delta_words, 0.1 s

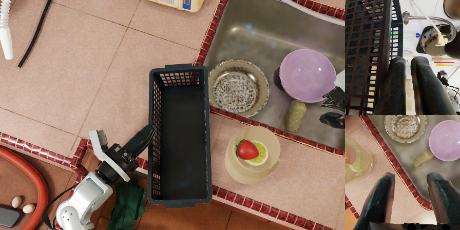R 306 748 259, -29 87 39, 81 1 58, 32. L -47 825 242, 68 0 73, -1 -100 1, 5. Camera 922, 0 95 32, 100 0 0

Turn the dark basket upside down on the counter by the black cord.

L left 12 down 4 near 12 cw 1 open 5
